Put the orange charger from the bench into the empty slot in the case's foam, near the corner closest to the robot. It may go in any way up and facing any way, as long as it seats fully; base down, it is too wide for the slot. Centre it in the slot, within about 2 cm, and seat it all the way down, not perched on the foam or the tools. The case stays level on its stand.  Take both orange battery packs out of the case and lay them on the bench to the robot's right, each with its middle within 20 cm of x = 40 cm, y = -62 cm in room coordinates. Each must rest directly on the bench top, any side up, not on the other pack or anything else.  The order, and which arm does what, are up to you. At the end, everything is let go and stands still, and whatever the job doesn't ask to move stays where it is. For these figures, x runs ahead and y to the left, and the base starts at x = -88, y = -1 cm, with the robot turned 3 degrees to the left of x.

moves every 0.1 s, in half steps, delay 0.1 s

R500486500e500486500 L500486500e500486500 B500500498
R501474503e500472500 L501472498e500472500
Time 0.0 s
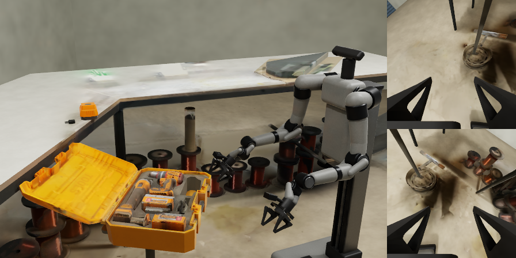C520 R524749751430569482458481589089e633692790 L575742622435563458463521590089e679692679

R501462503e500460500 L501462498e500460500
R499458502e500456500 L503456499e500456500
R499456502e500456500 L503456499e502456501
R500456500e500456500 L501456498e500454500
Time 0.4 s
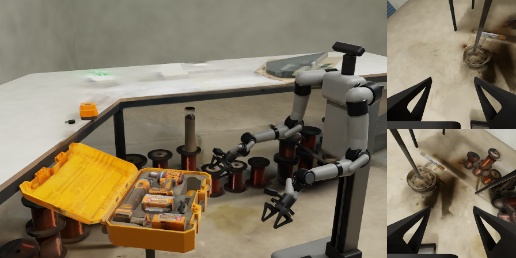C520 R524743751430569482458481589089e633687790 L575737622435563458463521590089e679687679

R500456500e500454500 L501456498e500454500
R499456502e500454500 L503456499e500454500
R499456502e500454500 L503456499e500454500
R499458502e500458500 L501456498e500458500
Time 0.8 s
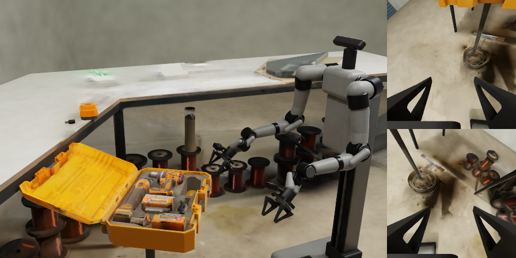C520 R524736751430569482458481589089e633680790 L575730622435563458463521590089e679680679

R500472500e500472500 L501470498e500472500
R500486500e500484500 L501484498e500484500
R501494503e500494500 L501494498e500494500
R501498503e500496500 Le500496500
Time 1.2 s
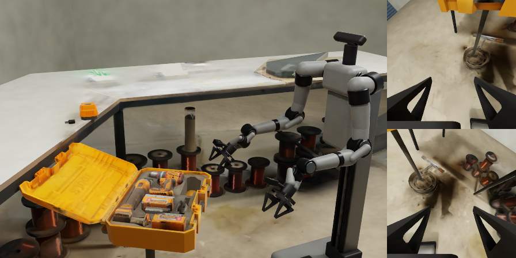C520 R524732751430569482458481589089e633676790 L575726622435563458463521590089e679676679

Re500496500 Le500496500
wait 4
R501486492498492499500 L517494496
R500472485496486498500 L533488490503502499500
R501452472492472499500 L564482482506502496500
R503438462490464498500 L586482476509502495500
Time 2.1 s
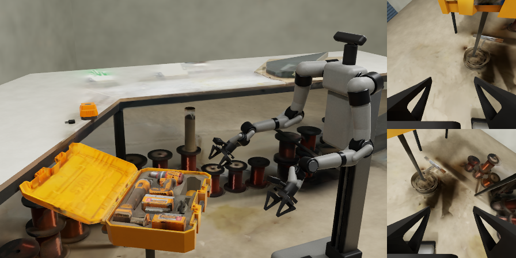C520 R524729750432569476452483586089e633675793 L578723620434563459463521591089e683676678

R499418461489456500500 L607476474509504495495
R499410456487452499500 L618476472509504493495
R501406452487448499500 L625474471510504491494
R501406451487448499500 L623474476510506491500
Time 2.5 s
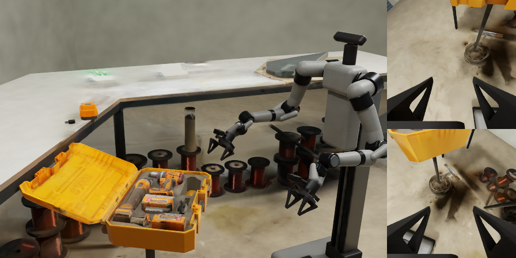C520 R525715742444567451428491569089e628669803 L599717613436567462465518592083e700676676

R503404451487448499500 L620472477509506493495
R504404454487448499500 L622474478512506492500
R508406456487448499500 L622474480512506492495
R510410461487450499500 L619472481512506492500
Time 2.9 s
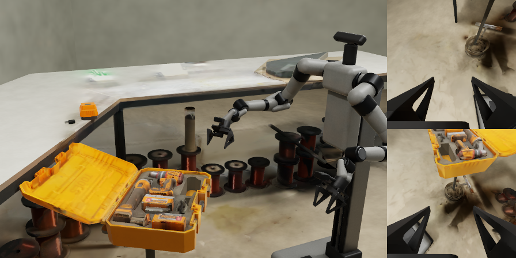C520 R526696733468562428408497539089e620659809 L624710605439572467468515593078e718672675

R517404460487452499500 L616474482511508494495
R521394457487452499500 L617474480511508494500
R529382452487452499500 L617474480511506494495
R534374451487452499500 L616474478514506493500
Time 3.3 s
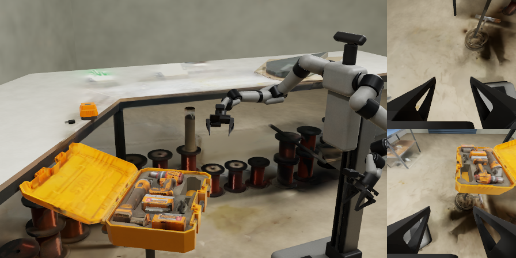C520 R530678725495555417400501506089e612649809 L648703599441576473471511595071e731666677

R540374452487452499500 L617474476514506493496
R543376455487454499500 L618470474511506494500
R546386454487458499500 L615470475510506496495e521486518
R544394458490462498500 L616472473510506496500e510494513
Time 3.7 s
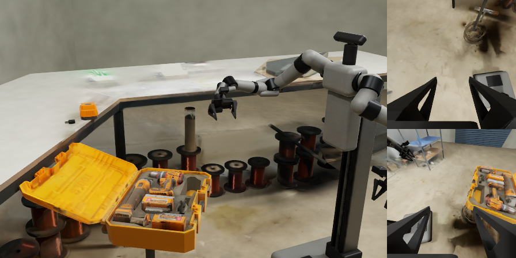C520 R538654717523548415403501475089e605640805 L672696593444581481475505597066e740660679

R536414466492468499500 L612474467505502493500
R530426471492472499500e476446479 L604470466503500493500
R522448479494478499500e481448488 L584482477506502492500
R516460487497484501500 L568482477503502493500e491500492
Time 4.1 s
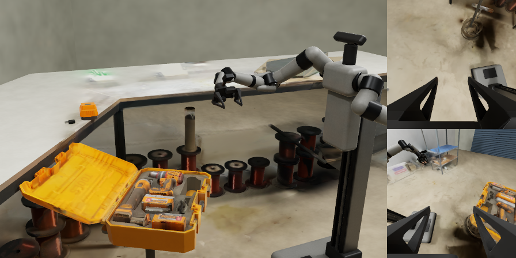C520 R545639710541543419411500455089e600632800 L692691588444582487477500597063e742658680

R505476498500494500500 L548486484501502494500e483510495
R503492497 L532486486
R503500497e498482504 L521492492
R503502497e498482504 L515496496
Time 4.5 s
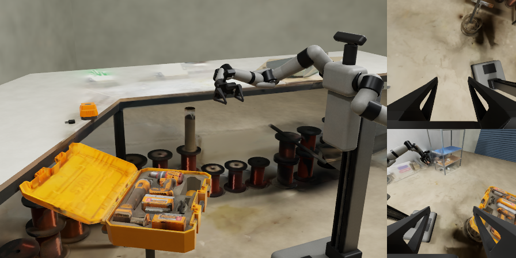C520 R546635709544542421413500451089e599628799 L700689585446584489478499598063e741658679

L508498497
R495494502 L508498497
R497496501 L508498497
L508498497
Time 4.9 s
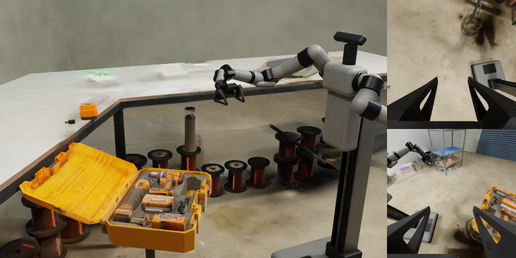C520 R547635709545542421413501450089e598626800 L700689585446584489478499598063e741658679

L505498498
L503498497
L503498499
hold
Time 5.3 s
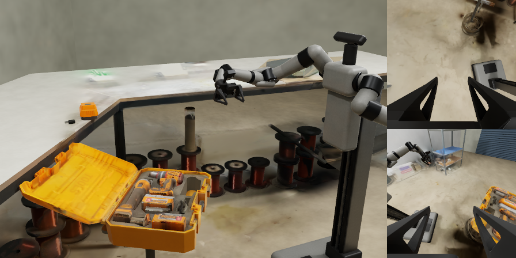C520 R546635709545542421413500451089e598626800 L701689585447584488478500598063e741658679

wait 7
B505498498
B509497497
B514495496
B517494495
B519493495
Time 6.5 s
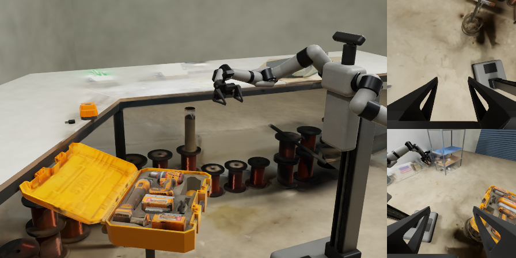C520 R544635710545542421413501451089e597626800 L699689584447584489478500598063e738658679

B519493495
B519493495
B519493495
B519493495
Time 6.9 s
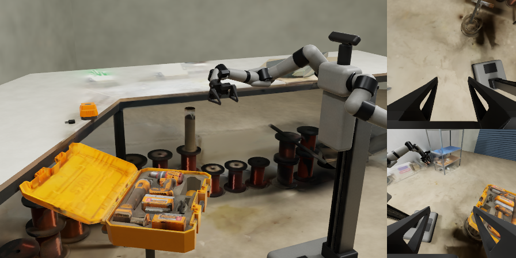C520 R539635711544542421412501452089e592626801 L692689584447584489479500598063e733658678

B518493495
B518493496
B518494496
B519494495
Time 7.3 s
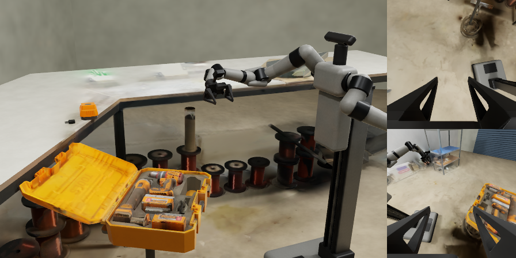C520 R533635712543542420412501453089e588626801 L685689584447584490480500598063e727658677

B519494495
B519493495
B519493495
B519493495
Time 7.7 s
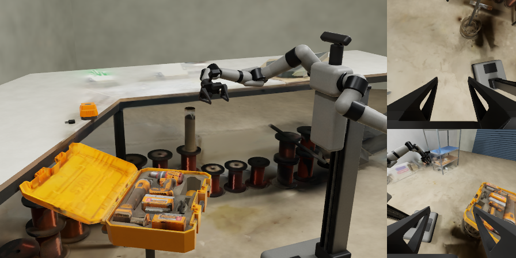C520 R528635713542542420411501454089e584626802 L678689583447584490481500598063e721658676

B519493495
B519493495
B518493495
B518493495
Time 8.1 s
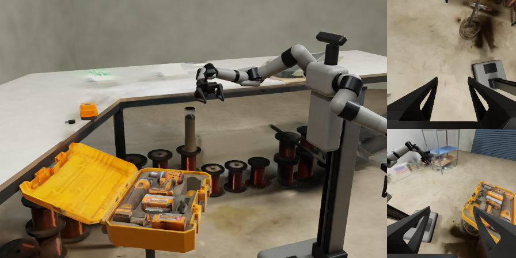C520 R523635715541542419411501455089e579626802 L672689583447584491482500598063e715658675

B518493495
B519494495
B519494496
B519494496
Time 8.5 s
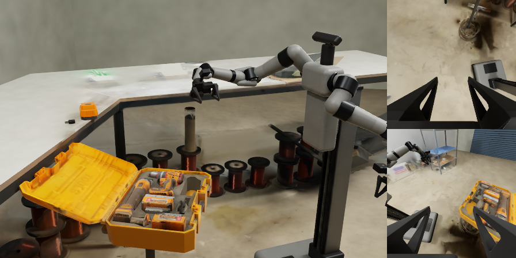C520 R517635716540542419410501456089e575626803 L665689583447584491483500599063e710658675

B519493495
B518493495
B518493495
B519493495
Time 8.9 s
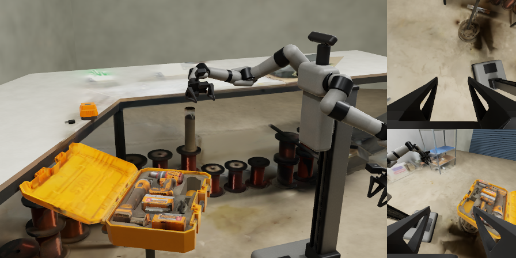C520 R512635717539542418410501457089e570626804 L658689582447584492484500599063e704658674

B519493495
B519493495
B519493495
B519493495
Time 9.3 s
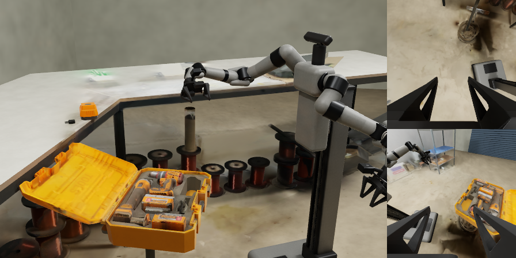C520 R507635719539542418409501458089e566626805 L651689582446584492486500599063e698658674

B519494496
B519494496
B519494495
B518493495
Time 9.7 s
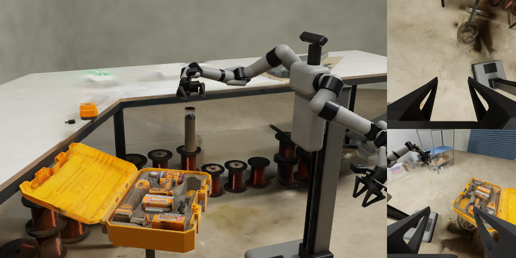C520 R501635720538542418409501459089e562626806 L645689582446584493486500599063e692658673

B518493495
B518493495
B519493495
B519493495
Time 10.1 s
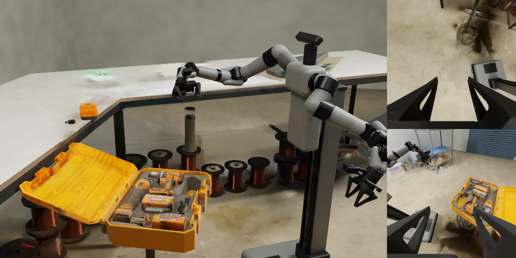C520 R496635722537542417409501460089e557626807 L638689582446584494488500599063e687658673

B519493495
B519493496
B519494496
B519494495
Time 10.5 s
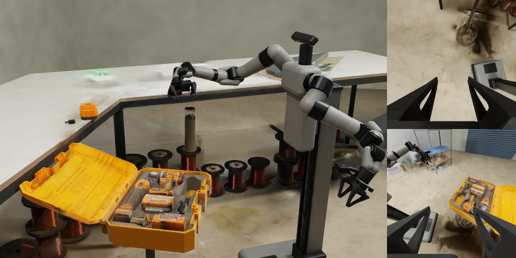C520 R491635723536542417408501461089e553626808 L631689583446584494489500599063e681658672

B519494495
B518493495
B518493495
B518493495
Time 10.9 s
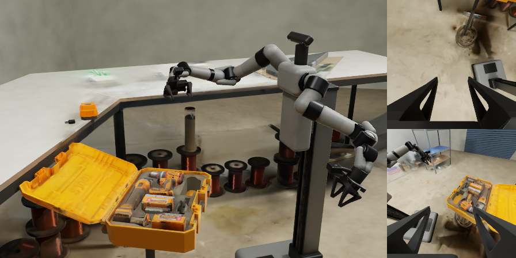C520 R486635725535542416408501462089e549626808 L625689583446584495490500599063e675658672

B519493495
B519494495
B519494495
B519494495
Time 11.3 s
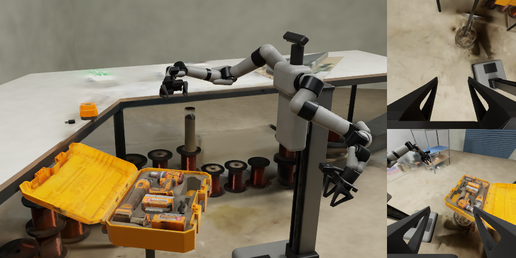C520 R480635727534542416407501463089e544626810 L618689583446584495491500600063e669658672

B519493496
B519493496
B519493495
B519493495
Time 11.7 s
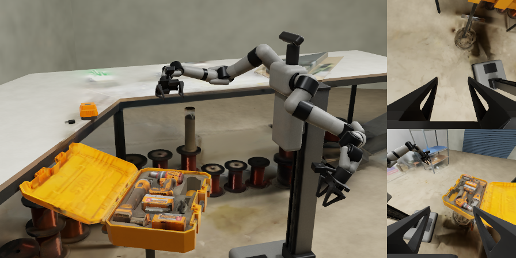C520 R475635728533542416407501463089e540626811 L611689583446584496492500600063e664658671

B519493495
B518493495
B518494495
B518494495
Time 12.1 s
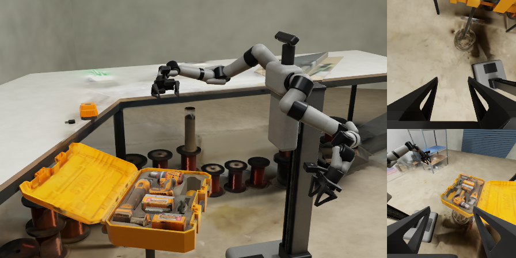C520 R470635730532542415407501464089e536626812 L604689584446584496493500600063e658658671

B519494495
B519493496
B519493496
B519493495
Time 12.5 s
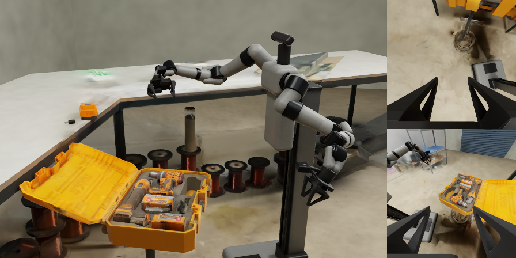C520 R465635732532542415406501465089e531626813 L598689584446584497494500600063e652658671

B519493495
B519494495
B519494495
B519494495
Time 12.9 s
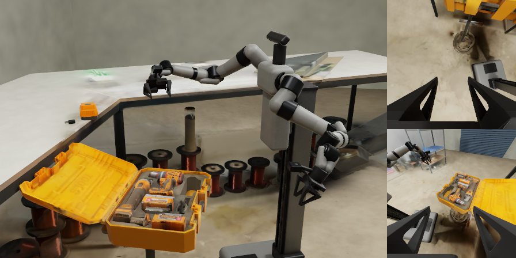C520 R460635734531542415406501466089e527626814 L591689584446584498495500600063e646658671

B519493495
B519493496
B518493496
B518493495
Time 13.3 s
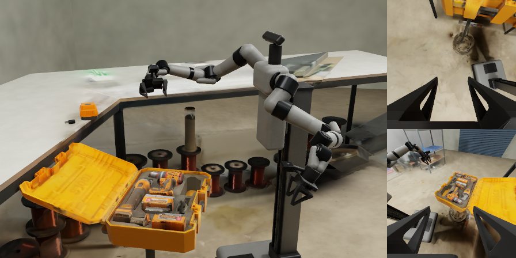C520 R455635736530542414405501467089e523626815 L584689585446584498496500600063e640658671

B518494495
B519494495
B519494495
B519493495
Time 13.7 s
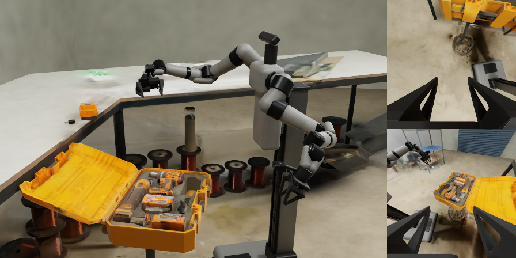C520 R450635738529542414405501468089e519626817 L578689586446584499497500600063e635658671

B519493496
B519493495
B519493495
B519494495
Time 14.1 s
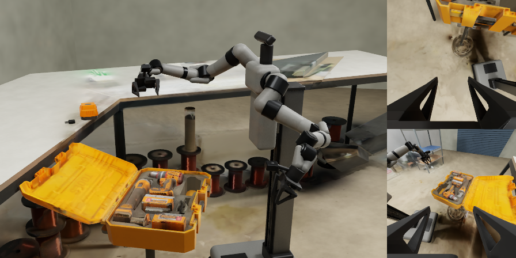C520 R444635740528542414405501469089e514626818 L571689586446584499498500600063e629658671

B519494495
B519494495
B518493495
B518493496
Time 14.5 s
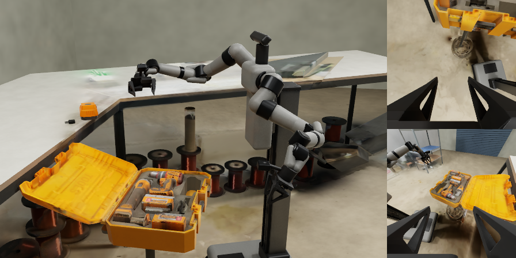C520 R439635742527542413404501470089e510626819 L564689587446584500499500600063e623658671

B518493495
B519494495
B519494495
B519494495
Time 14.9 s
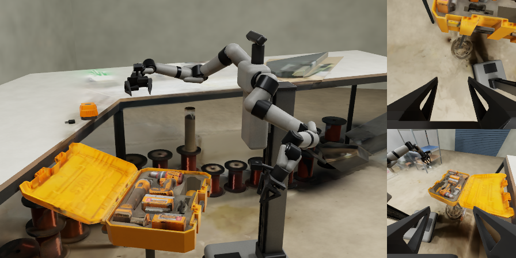C520 R434635744526542413404501471089e506626821 L558689588446584500500500600063e617658671

B519493495
B519493495
B519493496
B519494496
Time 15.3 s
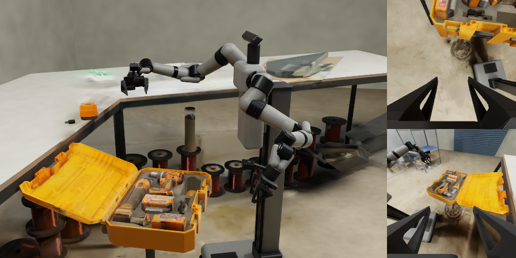C520 R429635746525542413404501473089e502626822 L551689589446584501501500600063e611658672

B519494495
B519494495
B519493495
B519493495
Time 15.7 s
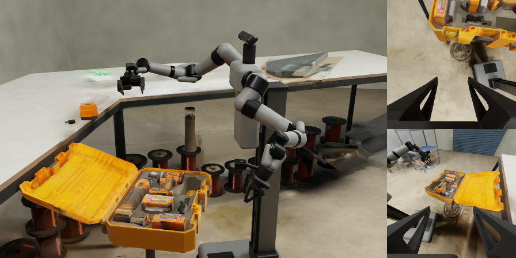C520 R424635749524542413404501474089e497626824 L544689590446584502502500600063e606658672

B519493495
B518494495
B518494495
B518494495
